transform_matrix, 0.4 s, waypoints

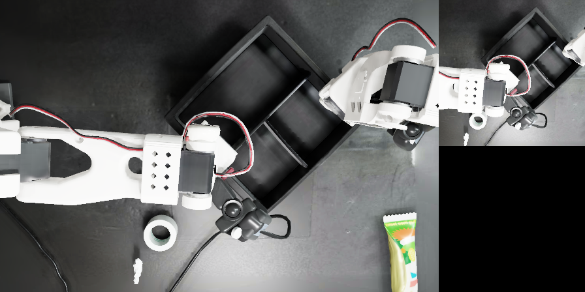R 47 -78 46, -1 4 -100, 69 -72 -4, 11. L -10 61 35, 1 0 -100, -69 72 -1, 9. Camera 36 62 522, -10 -3 -99, 1 -100 3
right matrix: 0.723 0.691 -0.010 0.047 0.691 -0.722 0.042 -0.078 0.022 -0.037 -0.999 0.046; gripper: 0.011
left matrix: -0.719 -0.695 0.007 -0.010 -0.695 0.719 -0.002 0.061 -0.004 -0.006 -1.000 0.035; gripper: 0.009

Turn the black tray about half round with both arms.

right matrix: 0.530 0.848 -0.008 0.057 0.847 -0.528 0.062 -0.075 0.049 -0.039 -0.998 0.038; gripper: 0.000
left matrix: -0.526 -0.851 -0.005 -0.036 -0.846 0.523 -0.099 0.045 0.087 -0.048 -0.995 0.036; gripper: 0.000
